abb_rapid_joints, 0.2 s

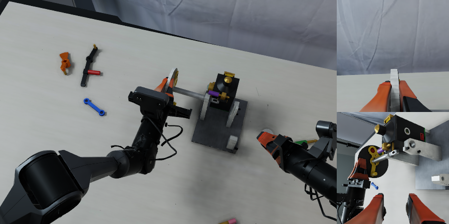R joints -10 91 -48 81 53 -45, 367 -185 204, 54 69 -48, -4 -55 -84, 26. L joints -32 121 -59 -41 -57 20, 483 73 159, 99 -7 -9, -7 -100 0, 8. Camera 68 -32 895, 41 10 -91, 25 -97 0
T_ROB_R: MoveAbsJ [-10.1,90.7,-48.0,80.5,53.2,-45.2], vmax, fine, tool0;
T_ROB_R: g_MoveTo 25.7;
T_ROB_L: MoveAbsJ [-31.9,121.2,-58.5,-41.3,-56.9,20.2], vmax, fine, tool0;
T_ROB_L: g_MoveTo 8.4;

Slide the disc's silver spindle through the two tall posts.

T_ROB_R: g_MoveTo 25.5;
T_ROB_L: MoveAbsJ [-33.4,121.8,-59.9,-43.2,-56.9,20.9], vmax, fine, tool0;
T_ROB_L: g_MoveTo 0.0;
